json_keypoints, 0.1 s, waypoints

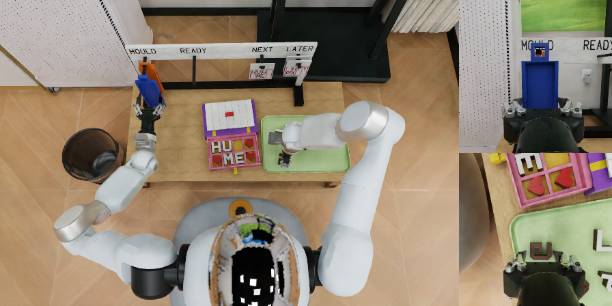R 418 -189 240, 0 0 -100, 99 -16 0, 59. L 654 362 397, 100 0 -1, 0 -100 0, 78. Camera 32 32 1584, 29 1 -96, 0 -100 -1
{"right": {"points": [417.8, -189.5, 360.3, 379.1, -183.1, 240.1, 457.5, -195.8, 240.4]}, "left": {"points": [534.4, 362.0, 398.3, 654.5, 313.2, 397.0, 654.3, 411.2, 396.7]}}

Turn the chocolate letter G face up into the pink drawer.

{"right": {"points": [418.3, -189.7, 359.1, 390.3, -184.8, 239.1, 446.6, -194.3, 239.2]}, "left": {"points": [542.9, 364.1, 397.2, 663.5, 322.5, 396.7, 662.3, 409.2, 396.9]}}
